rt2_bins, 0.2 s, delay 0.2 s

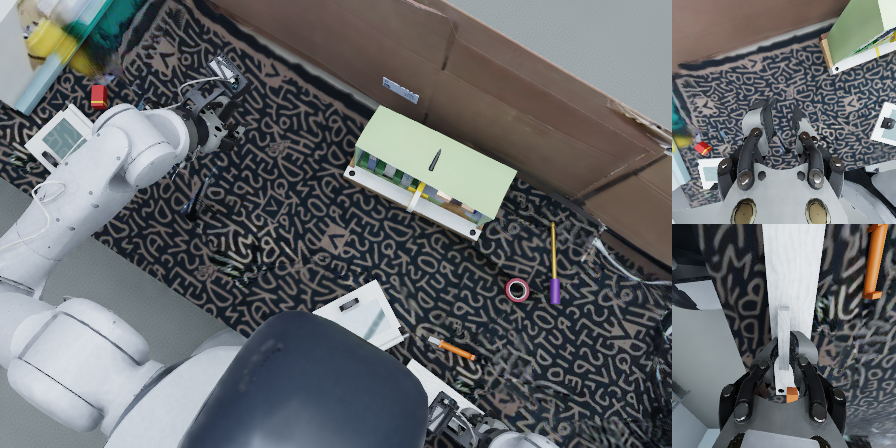R 172 -277 40, 2 26 -97, 100 -8 0, 13. L 398 346 218, 60 -16 -79, -26 -97 0, 21. Camera 185 14 1272, 14 9 -99, 53 -85 0

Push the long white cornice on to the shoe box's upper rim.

0 126 127 136 127 129 129 255 128 128 128 128 128 128 209
